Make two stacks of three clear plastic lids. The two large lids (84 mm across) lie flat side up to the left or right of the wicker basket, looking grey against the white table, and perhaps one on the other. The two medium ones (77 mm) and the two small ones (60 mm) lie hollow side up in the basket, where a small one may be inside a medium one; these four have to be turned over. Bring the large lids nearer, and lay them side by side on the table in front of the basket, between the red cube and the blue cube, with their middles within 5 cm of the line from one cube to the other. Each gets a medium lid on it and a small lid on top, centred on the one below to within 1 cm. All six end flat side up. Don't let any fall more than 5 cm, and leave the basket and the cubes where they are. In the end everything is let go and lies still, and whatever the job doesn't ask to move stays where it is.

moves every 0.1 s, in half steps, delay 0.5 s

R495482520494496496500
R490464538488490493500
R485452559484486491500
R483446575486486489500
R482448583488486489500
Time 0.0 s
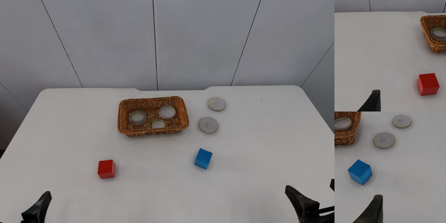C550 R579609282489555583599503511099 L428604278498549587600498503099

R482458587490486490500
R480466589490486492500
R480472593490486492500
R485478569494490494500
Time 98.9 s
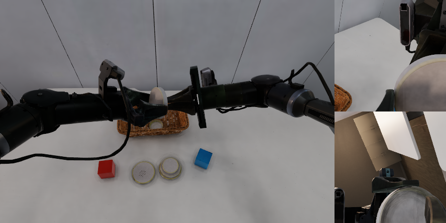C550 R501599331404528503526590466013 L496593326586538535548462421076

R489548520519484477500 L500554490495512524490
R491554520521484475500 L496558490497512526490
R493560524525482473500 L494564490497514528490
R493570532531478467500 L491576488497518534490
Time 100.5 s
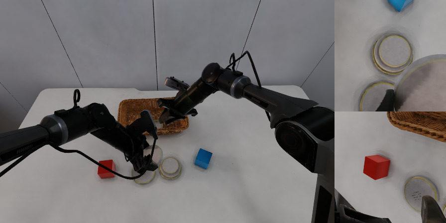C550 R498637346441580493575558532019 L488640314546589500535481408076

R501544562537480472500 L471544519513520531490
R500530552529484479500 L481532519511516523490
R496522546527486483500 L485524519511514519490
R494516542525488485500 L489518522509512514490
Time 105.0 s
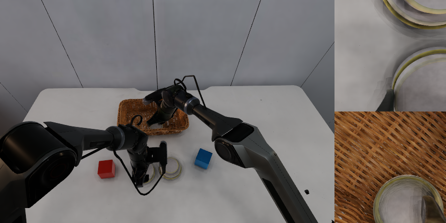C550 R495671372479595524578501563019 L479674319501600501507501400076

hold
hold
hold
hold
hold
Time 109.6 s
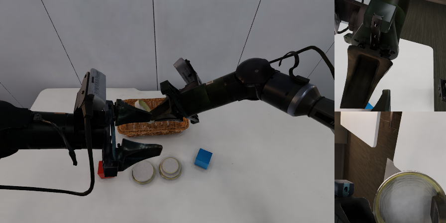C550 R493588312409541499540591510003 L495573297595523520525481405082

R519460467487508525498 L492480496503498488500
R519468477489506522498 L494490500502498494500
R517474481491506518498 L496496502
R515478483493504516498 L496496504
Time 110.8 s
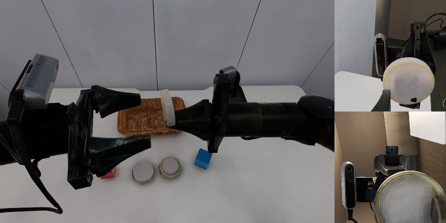C550 R501570297400507505506599487003 L493559292597503523523485404082

hold
hold
hold
L516502511500500498500
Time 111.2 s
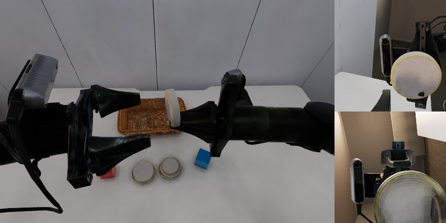C550 R503568295400503506502599485003 L493559292597503523523485404082

L531506519
L537508528498500496500
L531510531
L529508527
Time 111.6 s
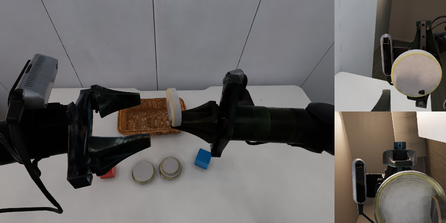C550 R503568295400502507501599484003 L493559292597503523523485404082

L527504519
L525500515
L519496513
L519498513
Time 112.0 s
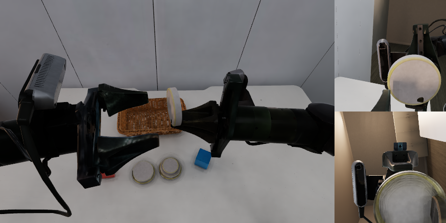C550 R503568295400502507500599484003 L497559294597500523522485404082

L519498513
L521498513
L520496511
L514498511
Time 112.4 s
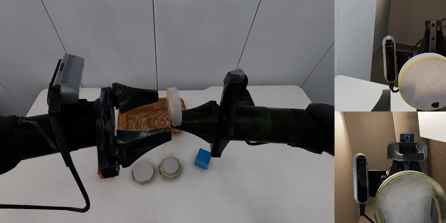C550 R503568295400502507500599484003 L501561296597501523523484404082

L510498508
L508498508
L506498508
L506498508
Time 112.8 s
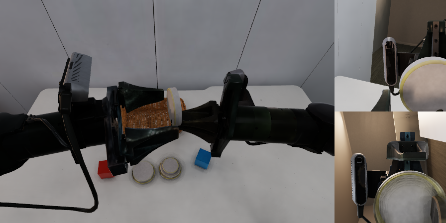C550 R503568295400502507500599484003 L503561296597501523523484404082

L506498508
L504498506
L502500504
hold
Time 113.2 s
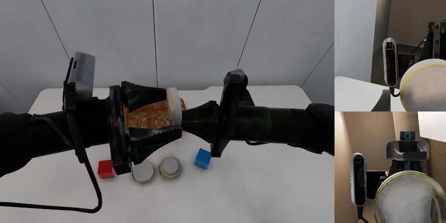C550 R503568295400502507500599484003 L503561297597501523523484404082

hold
L500500500500500500468
L500500500500500500468
L500500500502500500481
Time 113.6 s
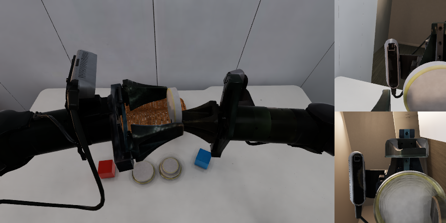C550 R503568295400502507500599484003 L504561298597501523523484404082

L500500500500500500491
L500500500500500500491
L500500500500500500491
hold
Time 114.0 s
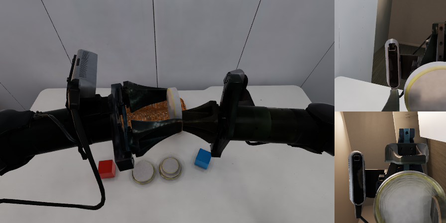C550 R503568295400502508500599484003 L504561298597501523523484404059

hold
hold
hold
R500500500500498500514
R500500500500498500513
R500500500500498500509
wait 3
R514502505 L486512497498500504490
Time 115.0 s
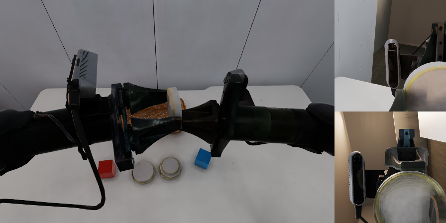C550 R503568295400502507500599484013 L504561298597501523523484404059

R530502507 L472524497494502510490
R535512514502504494500 L478554501489504520490
R535526516505504488500 L490578500483508527490
R528528509505504488500 L500572496485508525490
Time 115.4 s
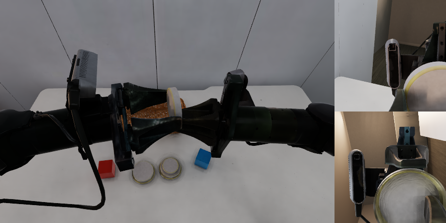C550 R503567295400501507500599484014 L504561298597501523523484404059

R522534511505504484500 L504582502481508527490
R519540513507506480500 L506588504481506531490
R517536513507506480500 L506580504483506529490
R519540517507506478500 L504582504483506529490
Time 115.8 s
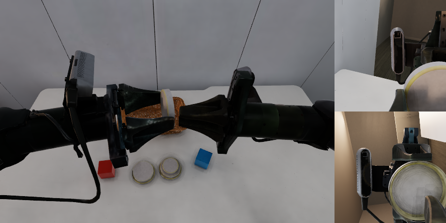C550 R508568298400502508501599485014 L501566299597509523524483404058

R521540519507506476500 L502584508485506531490
R519534519507506480500 L500576506485504527490
R519534521507508478500 L496578506487504531490
R523536523509508478500 L494582508487502533490
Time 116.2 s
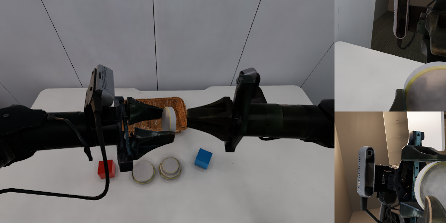C550 R511573300401511511509599488014 L502579301595526519525478406058

R521532525509508480500 L494574508489502530490
R525534529509510478500 L488578509489502532490
R529536531509510476500 L486582509489502534490
R527532531509510478500 L486572509489500530490
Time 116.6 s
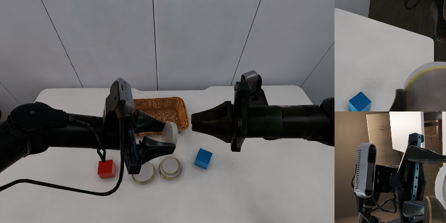C550 R514579302403521513520598490014 L502591302590542513526474407058

R529534533509512478500 L482576509491500532490
R530534535507512476500 L478580509490500536490
R529530533507512480500 L480570509493500532490
R531530531507510480500 L476572509493500534490
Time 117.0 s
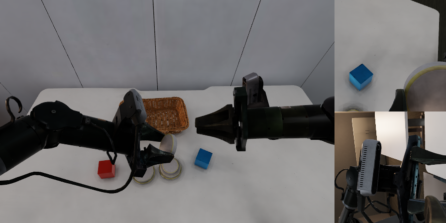C550 R517585304406531516530595493014 L501604303582557508528472408058

R531530531507510480500 L472576511494502536490
R527524529507510482500 L474566511495502532490
R527522527507510484500 L467570513497502534490
R527520527507510484500 L465574515498502536490
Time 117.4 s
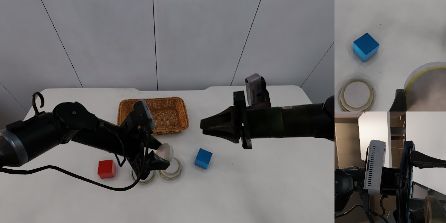C550 R521590307411540520540591496014 L498617304570571503532472409058

R525518525505508486500 L467562513499500530490
R523516525505508486500 L465564515501502532490
R523514525505508488500 L461568516500502536490
R519512521504508490500 L465558515501502532490
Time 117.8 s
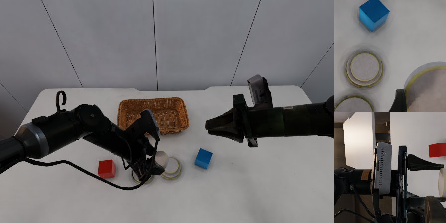C550 R525594310415547523548588497014 L494628305557582499535475410058

R513508519504506494500 L461560518503502534490
R509504516504506496500 L459560520505504534490
R507502514504506496500 L463552520505504530490
R505502514504504496500 L465546518505504528490
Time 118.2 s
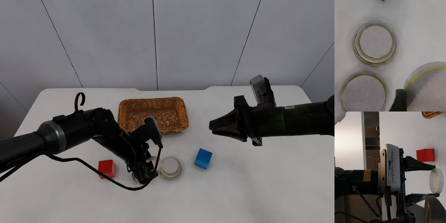C550 R528597312418552525553585497014 L489639307541591496538480410058

R505502514502504498500 L469540519507504526490
R504500510 L473536519507504522490
R504500508 L475530517505504520490
R502498504 L483518513505502512490
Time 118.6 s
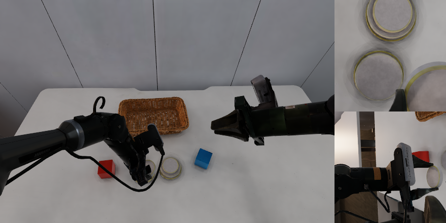C550 R529597312419553526554584497014 L483649309523597496538487409058

L485514511506502510490
L487512511504502510490
L486514509504502510490
L486514509504502510490
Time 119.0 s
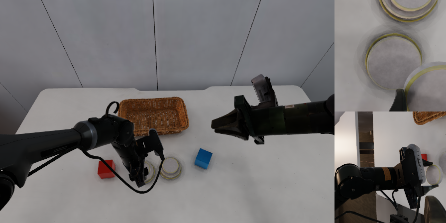C550 R530598314420554528555583497014 L479655311511599497537493407058

L486514509504502510490
L488514509506502510490
L490508510506502508490
L494504508504502506490
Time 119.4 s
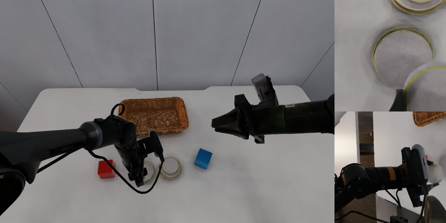C550 R530597314420554528555583497014 L477657312506600498536496407058

L496500506
L496500504
L494500502
L494500500
